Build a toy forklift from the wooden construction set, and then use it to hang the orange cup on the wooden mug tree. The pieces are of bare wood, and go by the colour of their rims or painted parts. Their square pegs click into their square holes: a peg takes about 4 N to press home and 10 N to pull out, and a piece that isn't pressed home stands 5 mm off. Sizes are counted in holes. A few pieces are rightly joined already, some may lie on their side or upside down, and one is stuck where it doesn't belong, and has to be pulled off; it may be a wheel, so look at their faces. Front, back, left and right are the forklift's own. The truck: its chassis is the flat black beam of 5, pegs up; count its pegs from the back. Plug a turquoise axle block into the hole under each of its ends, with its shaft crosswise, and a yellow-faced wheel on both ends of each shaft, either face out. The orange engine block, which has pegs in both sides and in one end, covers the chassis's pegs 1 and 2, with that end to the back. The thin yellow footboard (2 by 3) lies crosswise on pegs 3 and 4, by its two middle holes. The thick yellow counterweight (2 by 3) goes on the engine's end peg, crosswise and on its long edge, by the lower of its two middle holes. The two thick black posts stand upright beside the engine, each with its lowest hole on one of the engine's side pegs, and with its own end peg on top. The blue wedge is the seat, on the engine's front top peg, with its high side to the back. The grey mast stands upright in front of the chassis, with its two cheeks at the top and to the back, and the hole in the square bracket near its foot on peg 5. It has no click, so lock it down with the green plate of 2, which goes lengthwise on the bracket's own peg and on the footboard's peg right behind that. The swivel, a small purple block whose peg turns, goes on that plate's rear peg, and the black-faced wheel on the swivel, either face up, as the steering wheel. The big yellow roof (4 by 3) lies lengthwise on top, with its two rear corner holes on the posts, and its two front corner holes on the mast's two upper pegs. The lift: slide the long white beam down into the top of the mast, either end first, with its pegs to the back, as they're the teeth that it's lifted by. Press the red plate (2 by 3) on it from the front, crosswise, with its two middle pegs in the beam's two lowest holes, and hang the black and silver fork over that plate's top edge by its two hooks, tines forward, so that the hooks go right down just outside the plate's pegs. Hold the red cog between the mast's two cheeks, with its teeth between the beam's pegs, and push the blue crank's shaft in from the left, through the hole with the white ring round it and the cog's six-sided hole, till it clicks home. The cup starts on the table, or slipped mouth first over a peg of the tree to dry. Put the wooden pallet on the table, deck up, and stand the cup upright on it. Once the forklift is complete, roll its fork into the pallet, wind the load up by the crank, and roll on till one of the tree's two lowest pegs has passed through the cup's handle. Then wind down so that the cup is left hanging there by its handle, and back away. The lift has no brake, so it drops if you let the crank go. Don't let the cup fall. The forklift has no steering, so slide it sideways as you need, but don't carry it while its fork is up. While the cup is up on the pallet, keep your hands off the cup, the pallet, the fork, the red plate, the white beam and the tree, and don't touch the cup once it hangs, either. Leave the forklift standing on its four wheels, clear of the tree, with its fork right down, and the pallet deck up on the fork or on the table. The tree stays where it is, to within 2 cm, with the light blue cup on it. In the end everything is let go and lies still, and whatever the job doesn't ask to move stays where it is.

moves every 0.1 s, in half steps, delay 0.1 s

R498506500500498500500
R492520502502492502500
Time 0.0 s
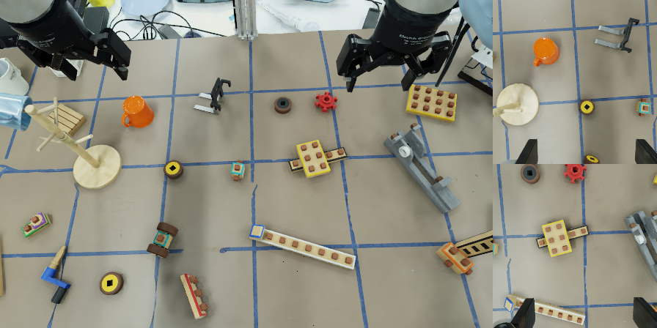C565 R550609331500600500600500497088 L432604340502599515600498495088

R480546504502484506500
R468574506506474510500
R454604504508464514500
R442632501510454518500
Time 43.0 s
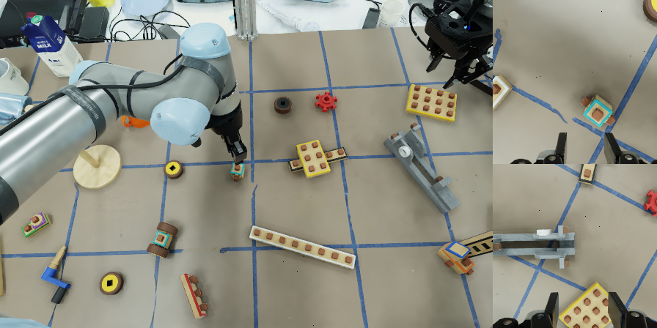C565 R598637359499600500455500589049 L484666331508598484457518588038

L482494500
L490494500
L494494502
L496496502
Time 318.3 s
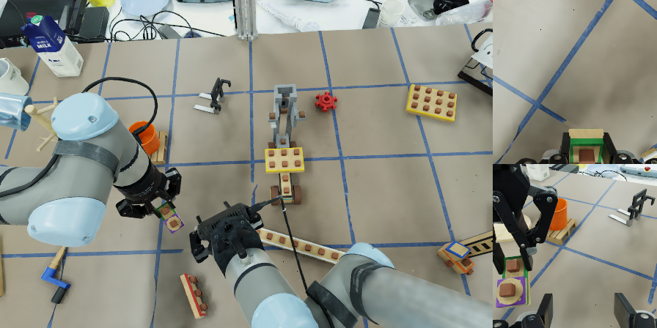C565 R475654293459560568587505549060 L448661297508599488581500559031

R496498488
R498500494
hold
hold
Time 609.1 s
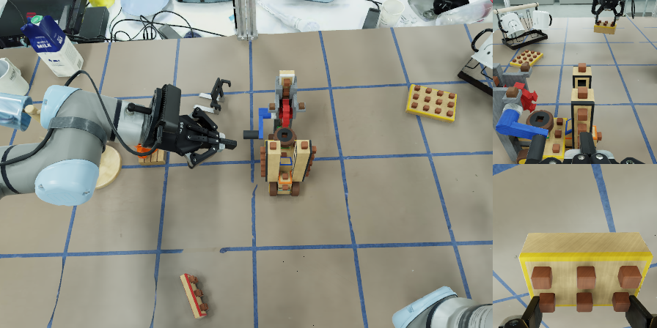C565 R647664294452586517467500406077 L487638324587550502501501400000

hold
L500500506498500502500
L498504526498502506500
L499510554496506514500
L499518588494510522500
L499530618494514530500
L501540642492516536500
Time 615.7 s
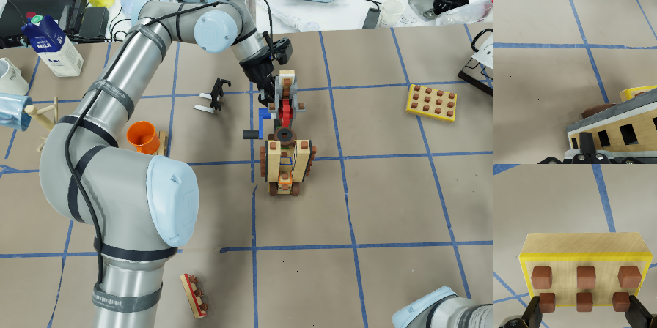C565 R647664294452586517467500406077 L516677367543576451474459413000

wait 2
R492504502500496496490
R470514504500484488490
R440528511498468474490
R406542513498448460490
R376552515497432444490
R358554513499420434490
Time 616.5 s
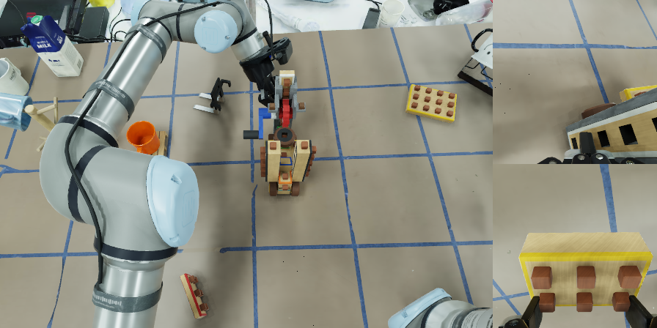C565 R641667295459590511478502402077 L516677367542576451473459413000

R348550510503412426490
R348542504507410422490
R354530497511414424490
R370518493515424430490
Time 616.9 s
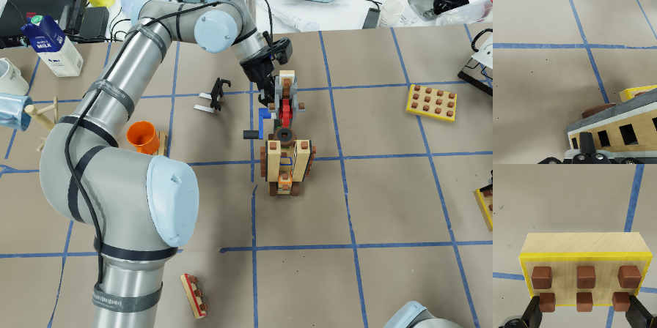C565 R624673296485599501514504401077 L516677367543576451473459413000

R390508489515436440490
R418502489514452456490
R446498493510470470490
R468498494506482484490
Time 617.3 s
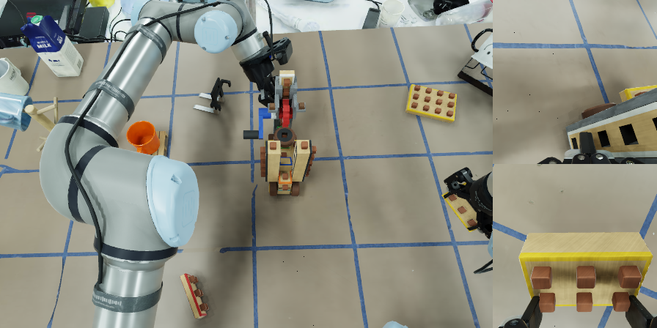C565 R610675295510599506542502409077 L516677367543576451474459413000

R484498496504490492490
R492500498502496496490
R496500498
hold
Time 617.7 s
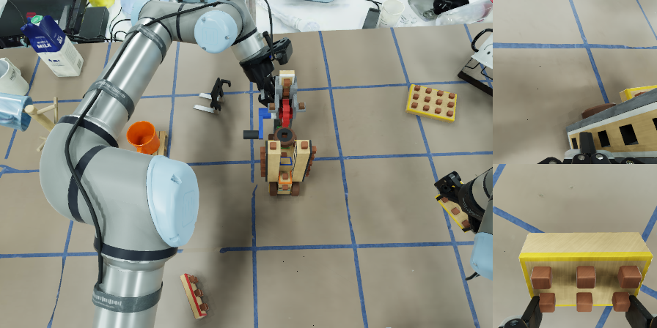C565 R607675295515598509547501412077 L516677367543576451474459413000

hold
hold
R498502502500498498490
R490508510500492494490
R476514522502484488490
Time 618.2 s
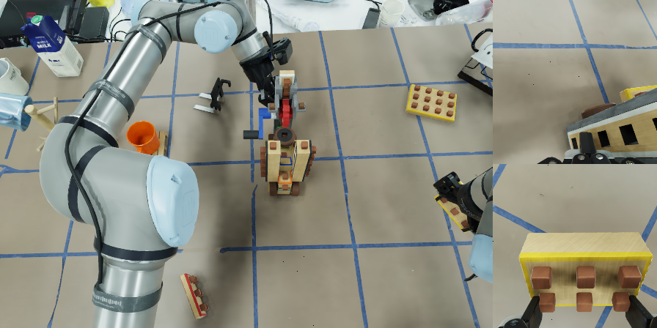C565 R607675295515598510548501412077 L516677366543576451474459413000

R458522534504474480490
R436528547506462472490
R411532555510454464490
R387534559514446458490
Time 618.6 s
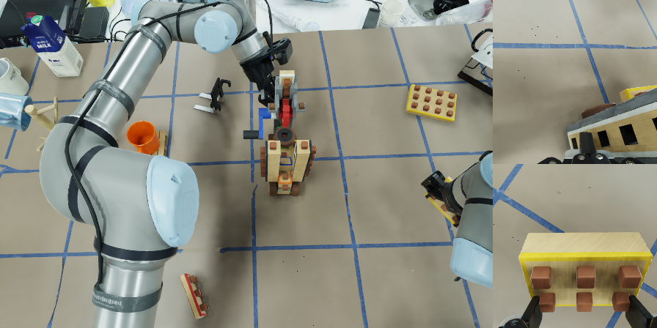C565 R602677299522597513556498417077 L516677366543576451474459413000

R361532557520440454490
R336528550526436452490
R316522536532434452490
R302514516536434456490
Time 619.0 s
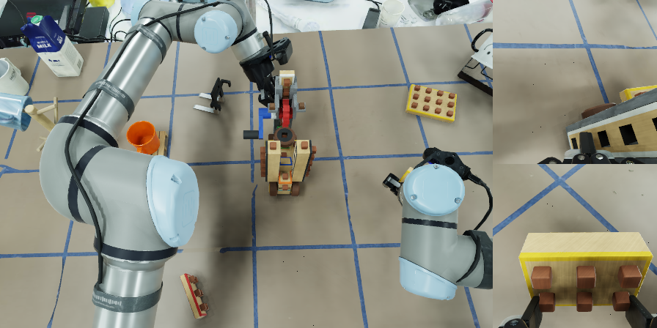C565 R587681306535590527574491433077 L516677366543576451474459413000

R294506494540436460490
R294498470544438464490
R303490448544442470490
R319484432544448476490
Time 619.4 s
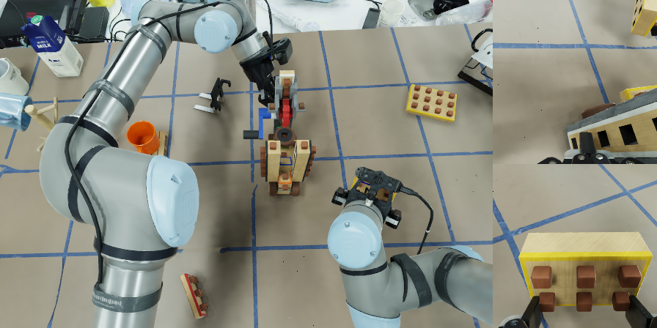C565 R563682307539577551587486453077 L516677366543576451474459413000

R343482424540454482490
R369482421536460486490
R397484429530468490490
R427488445522478494490
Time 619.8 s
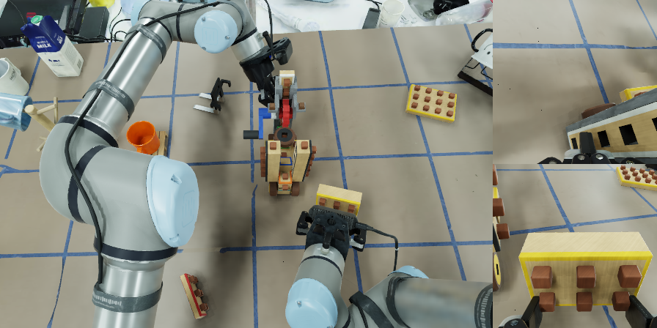C565 R543680298533563570594485469077 L516677366543576451474459413000

R456492462514486496490
R476496478508492498490
R488500490
R494500496
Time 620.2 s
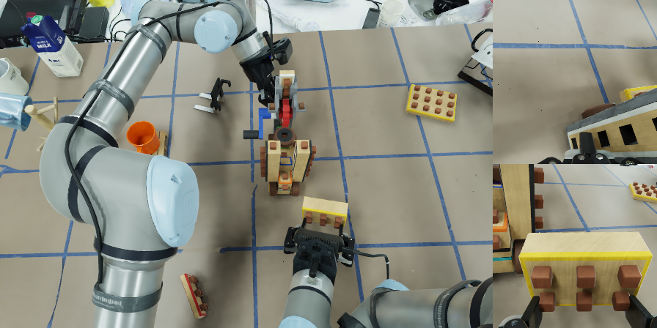C565 R536678293529557577596485475077 L516677366543576451474459413000

hold
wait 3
R490506506500498502490
R464516518502490506490
R432532531506482514490
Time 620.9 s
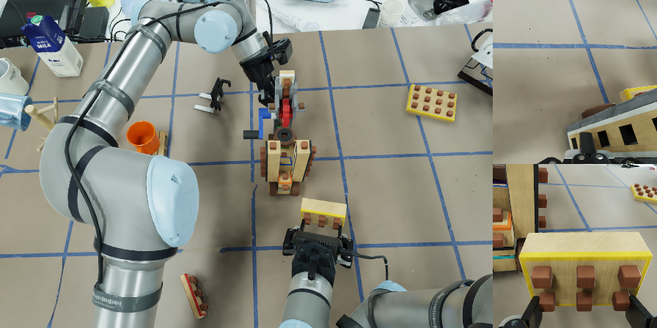C565 R535678293528556578596485476077 L516677366543576451474459413000

R400544543512472520490
R380554545516464522490
R380554539518462522490
R402544529516468518490
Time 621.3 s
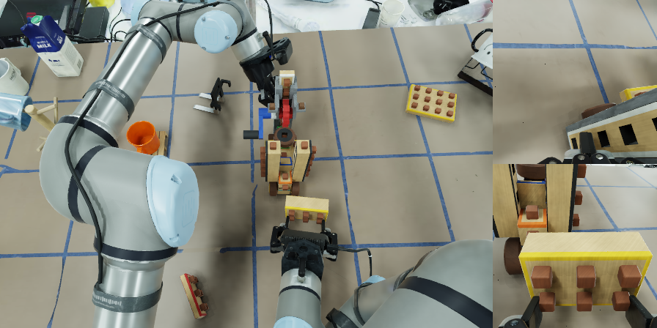C565 R525683297517555582599492485077 L516677366543576451474459413000

R432530519512478512490
R460518510506486508490
R478510504504494504490
R490504502
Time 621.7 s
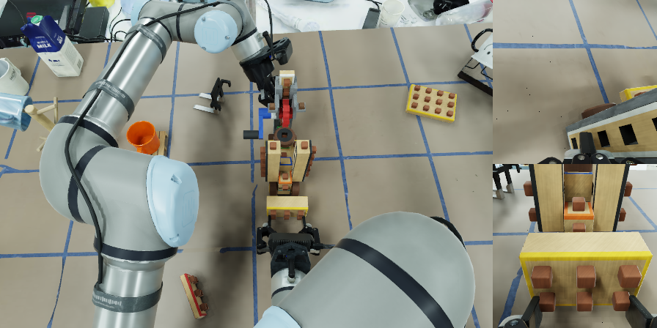C565 R515687300504551586600498496077 L516677366543576451474459413000

R496502500
hold
hold
hold
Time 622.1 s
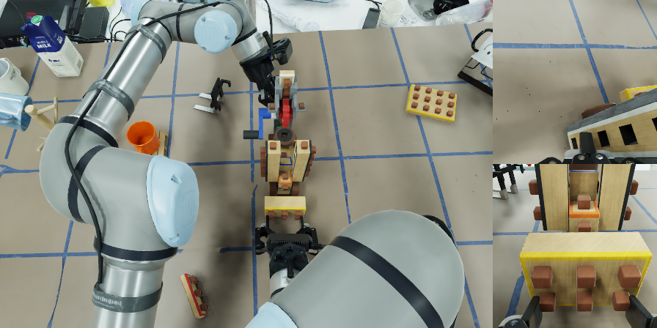C565 R514688300503550586600499497077 L516677366543576451474459413000

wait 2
R500492502
R502484504
R502476508
R502470510
R502468510500498502490
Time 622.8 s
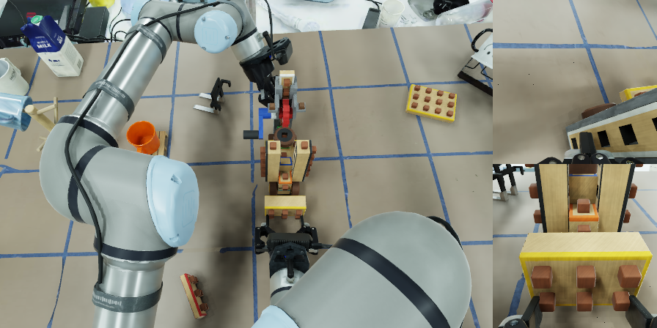C565 R514686301504550586600499496077 L516677366543576451474459413000

R502468510
R502468510
R502468510
R502472508
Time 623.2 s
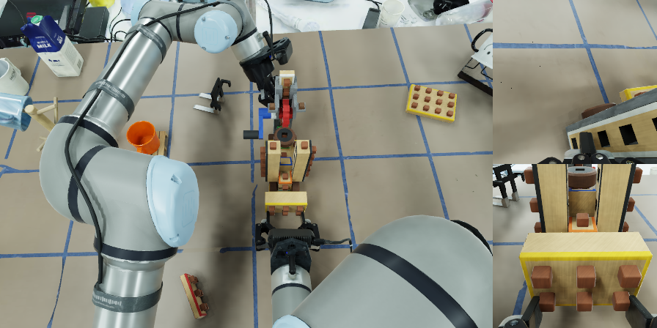C565 R515683302503550587600500497077 L516677366543576451474459413000

R502478506
R502486504
R502492502
R502494502
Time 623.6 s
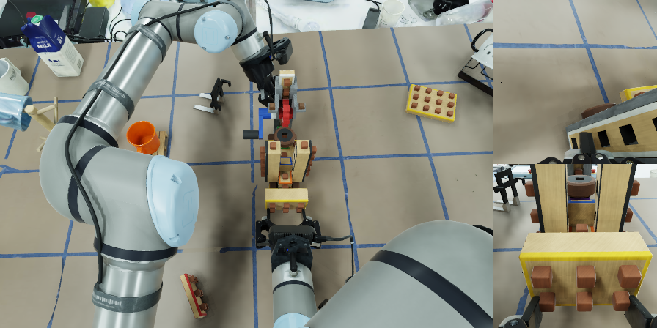C565 R515680302502550587600500497077 L516677366543576451474459413000

hold
hold
hold
hold
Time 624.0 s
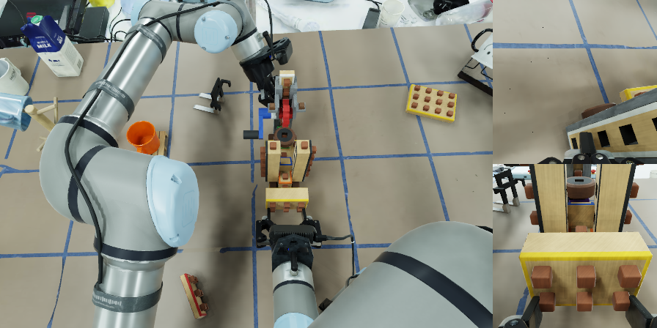C565 R515680303502550587600500497077 L516677366543576451474459413000

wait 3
R498502506
R498502510
R498502514502500500490
R500502514
R500504514
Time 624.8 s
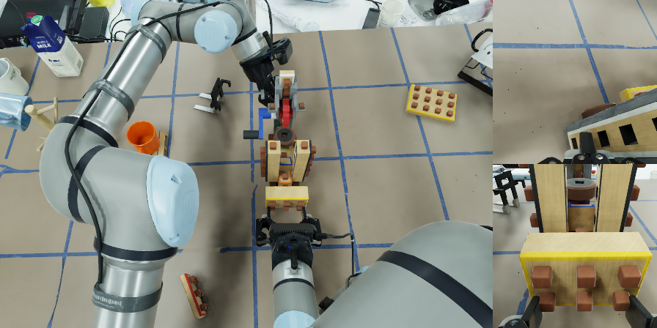C565 R515679304502550587600500497077 L516677367543576451474459413000

R500504512
R500502510
R500502510
R500502510
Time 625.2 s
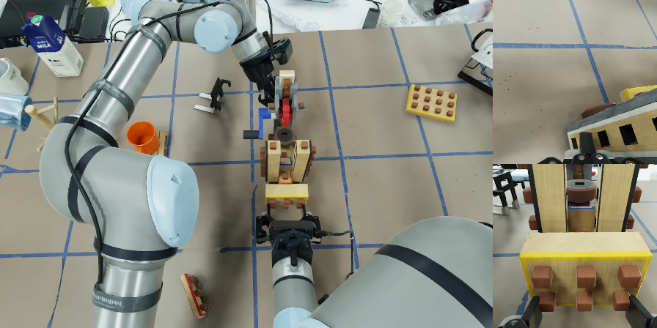C565 R515680305502549587600500497077 L516677367543576451474459413000

R500502510
R500502510
R500502510
R500504508
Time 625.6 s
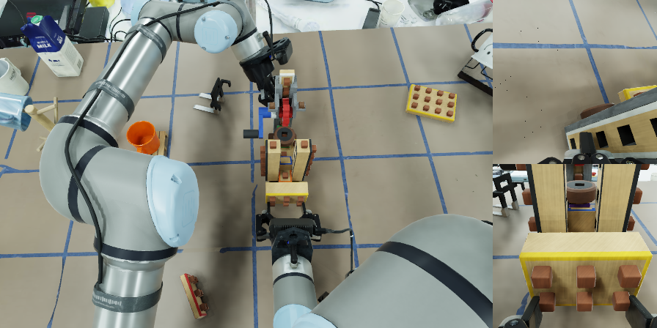C565 R515679306502549587600500497077 L516677367543576451474459413000

R500504508
R500504508
R500502506
R500502506
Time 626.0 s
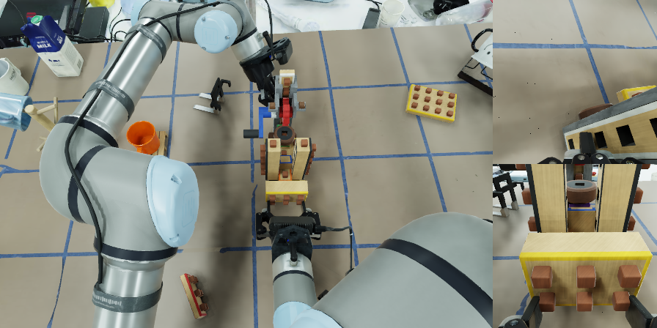C565 R515680307502549587600500497077 L516677367543576451474459413000

R500502506
R500502506
R500502506
R500502508
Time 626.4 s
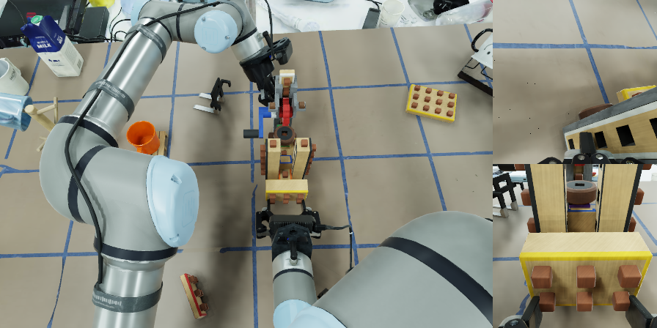C565 R515680308502549587600500497077 L516677367543576451474459413000

R500502506
R500502508
R500502506
R500502506
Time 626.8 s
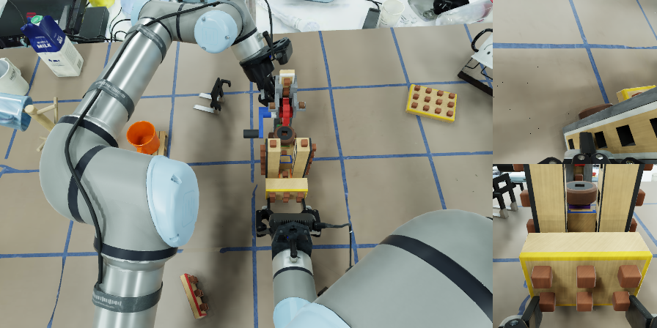C565 R515680309502549587600500497077 L516677367543576451474459413000

R500502504
hold
hold
hold
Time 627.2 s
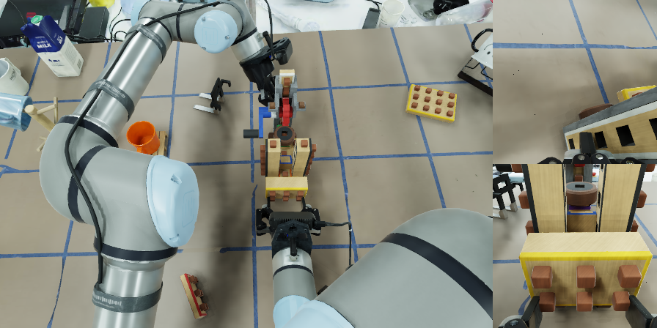C565 R515680310502549587600500497078 L516677367543576451474459413000

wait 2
R500500500
R500500502
R500500504
R500500504
R500500506
R500500506
R500500506
hold
L500500496
R500500500 L502500496
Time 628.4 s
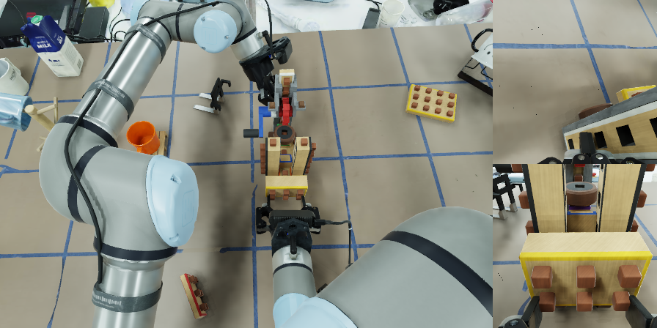C565 R515680310502549587600500497078 L516677367543576452474459413000

L502500494
L502500494
L502502494
L502502494
L502502494
L502502494
L502502494
L502502494
R500498498 L502502494
R502496496 L502502494
R502496496500500500514 L502502494
R502496496500500500507 L502502494
R500496496500500500507 L502502496
R500498498500500500507 L502500496
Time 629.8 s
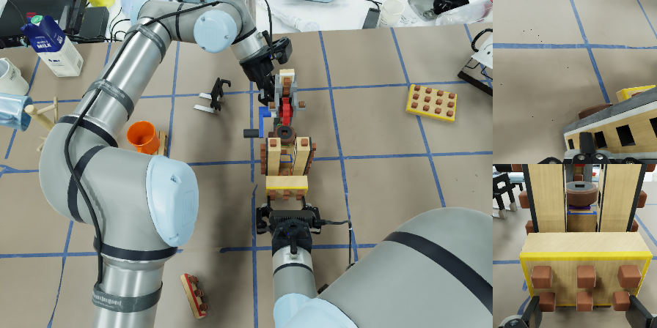C565 R515680310502549587600500497078 L516677367543576451474459413000

R500498498500500500507
hold
hold
hold
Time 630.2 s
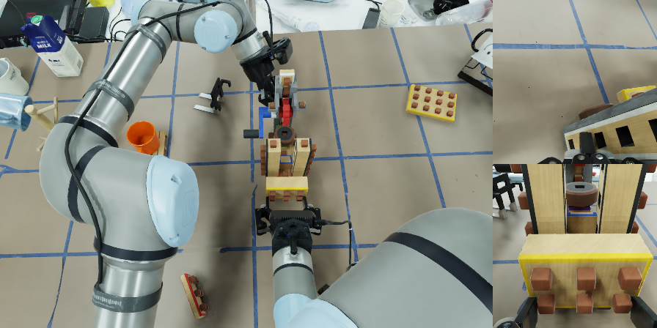C565 R515679310502550587600500497084 L516677366543576451474459413000

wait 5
R500480484
R500462468
R498444452
R497432442
R498446454
R500462468
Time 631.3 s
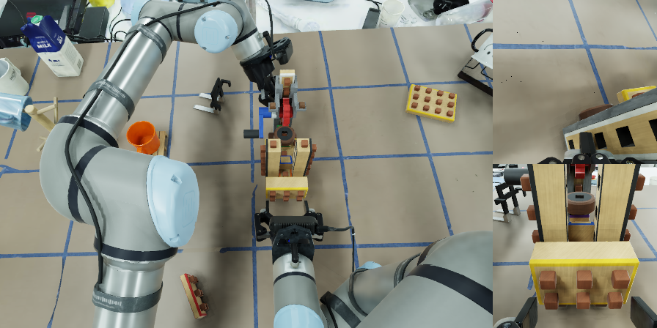C565 R515673305502550587600500497084 L516677366543576451474459413000

R500478482
R500490490
R500494496
hold
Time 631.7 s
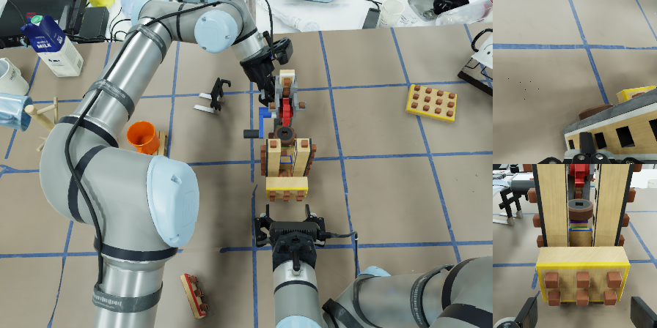C565 R515670302502549587600500497084 L516677366543576451474459413000

hold
hold
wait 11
L488478526
L475454552
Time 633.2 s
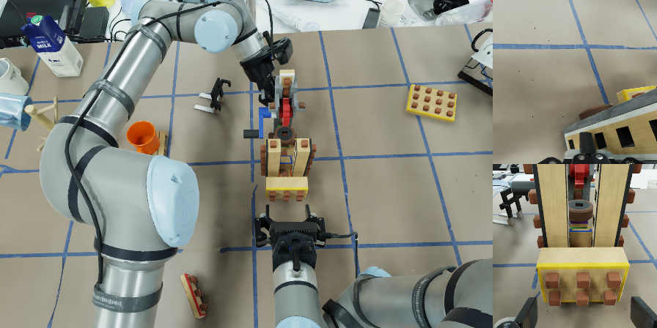C565 R515670302502549587600500497084 L516677366543576451474459413000

L477456552
L478468542
L486482524
L492494512
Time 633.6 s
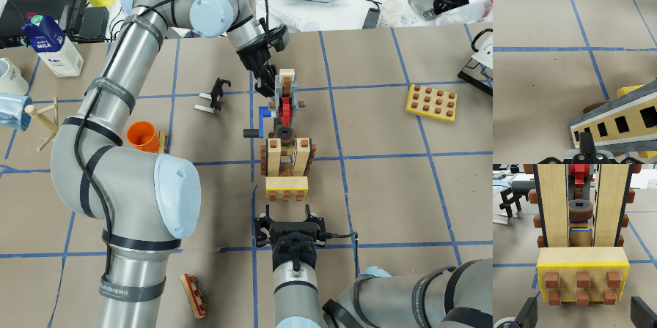C565 R515670302502549587600500497084 L514672372543576451473459413000

L496498506
L498502504
hold
hold
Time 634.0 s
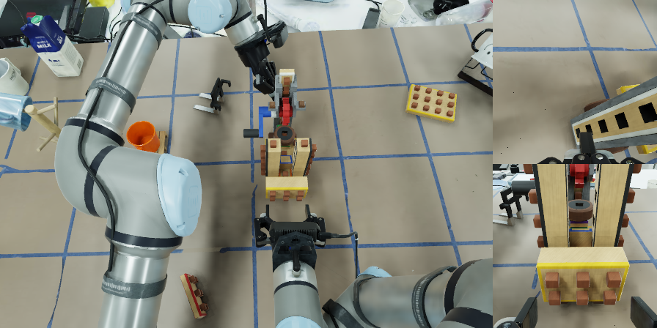C565 R515670302502549587600500497084 L513671373543576451473459413000

hold
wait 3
R504496500500500496500
R518484502498496486500
R538468506496492470500
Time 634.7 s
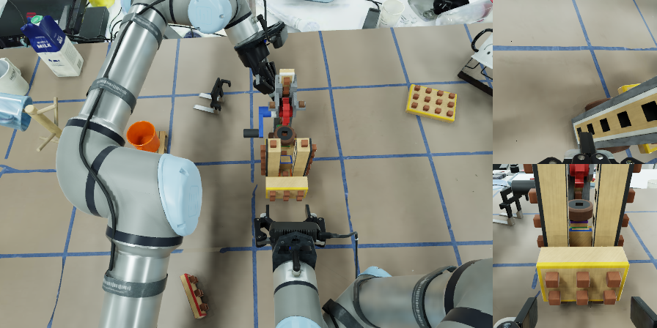C565 R515670302502550587600499498084 L513672373543576451474459413000

R562452505492486454500
R584438505487482440500
R600432499483478430500 L500496500
R608432493479476426500 L500496500
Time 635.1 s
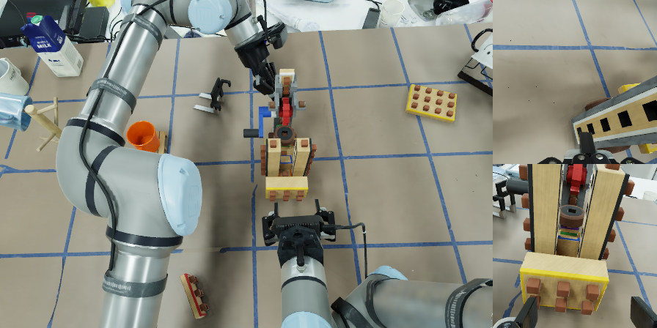C565 R522665302507551586598483503084 L513672373542576451474458413000

R608438485477476428500 L500496500
R596450481479478436500
R576462481483484450500
R550476485490488468500
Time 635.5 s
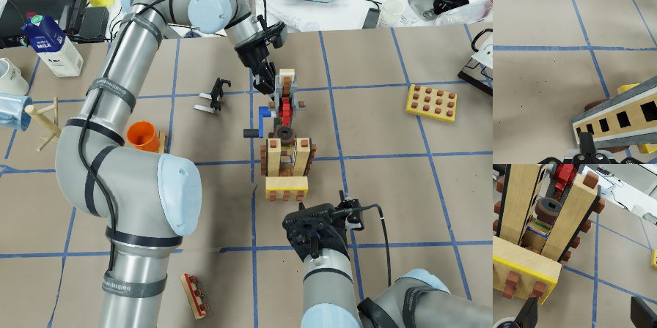C565 R534657301515555582588455514084 L513672373543576451474459413000

R530486492494494480500
R516494496496496490500
R508496498
R504498498
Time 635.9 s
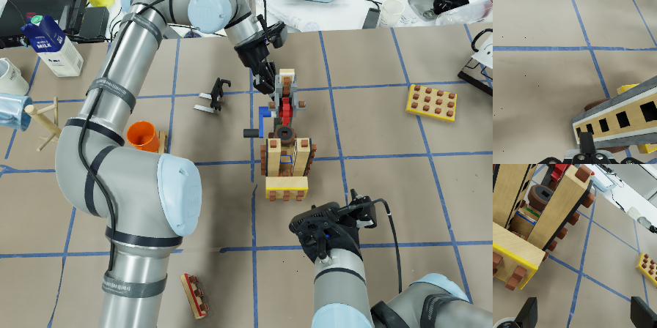C565 R539655300518557581582447519084 L513671373543576451474459413000

hold
hold
hold
R500502502
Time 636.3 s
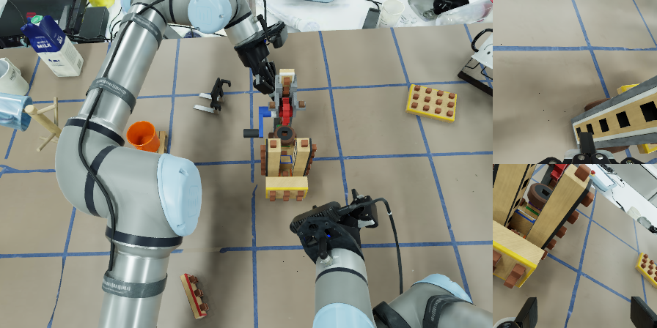C565 R539655300518557580582446520084 L513671373543576451474459413000

R502504508498498496500
R508506516496494490500
R514510524492490482500
R520512534486486474500
R526516544482482468500
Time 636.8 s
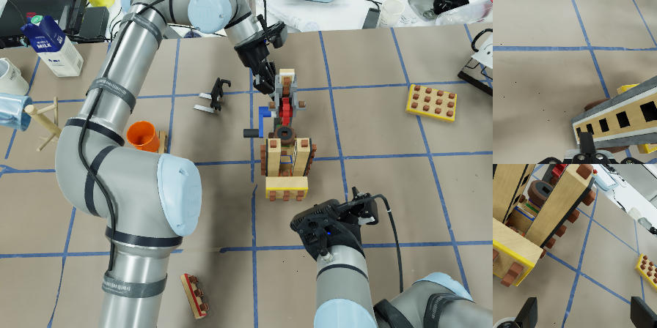C565 R540655301518558580579444523084 L513671373543576451474459413000

R535520552478478462500
R541522560476474456500
R549526566472470454500
R555528569469466450500
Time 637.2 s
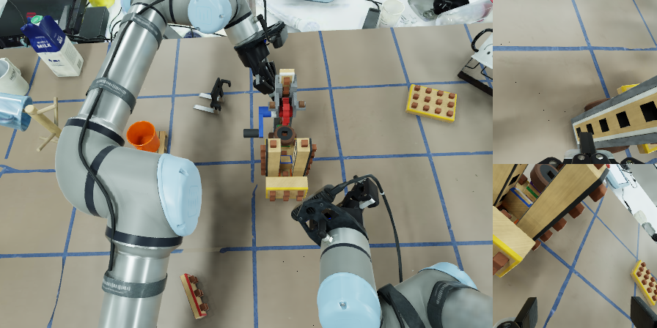C565 R544657307520561576568435534084 L513671373543576451474459413000

R563528571465462450500
R569528571465460450500
R575528571463458450500
R579528569464456452500
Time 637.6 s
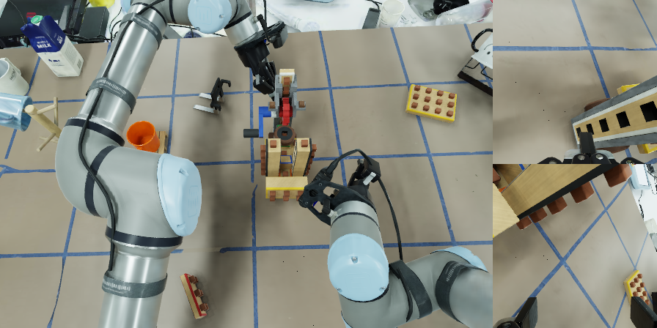C565 R551661315523567571547429552084 L513671373543576451474459413000

R581526567464454454500
R583524565466454456500
R585522561466456460500
R583520555468458464500
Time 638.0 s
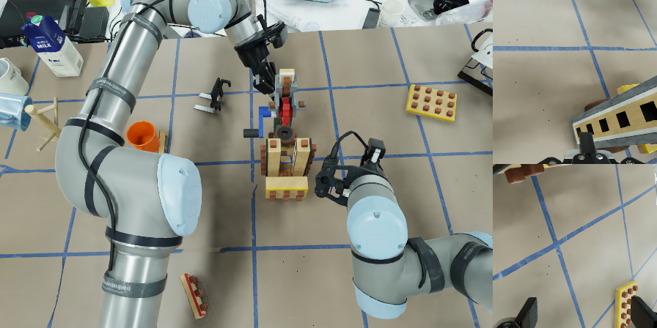C565 R561664323524573564521431570084 L513671373543576451474459413000

R581520549470460466500
R574518543474462470500
R566514537478466476500
R558512531482470480500
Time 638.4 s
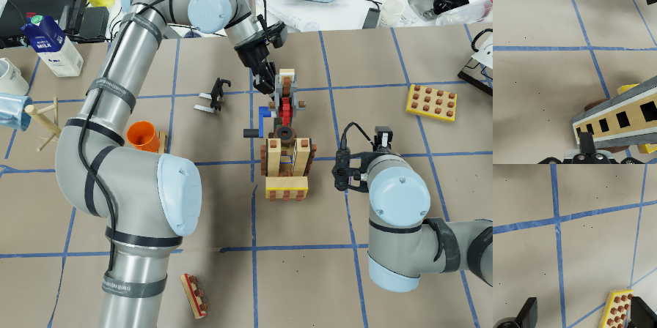C565 R570666329524577559499439580084 L513671373543576451474459413000

R546510526484476484500
R534508518488482488500
R522506512492490492500
R512504506496494496500
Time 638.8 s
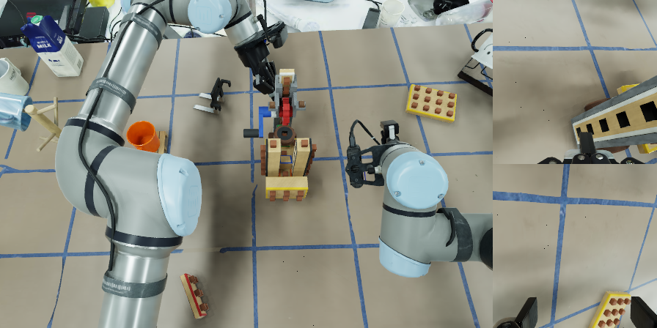C565 R576667333523579556486446583084 L513671373543576451474459413000

R506502504
R502502502
hold
hold
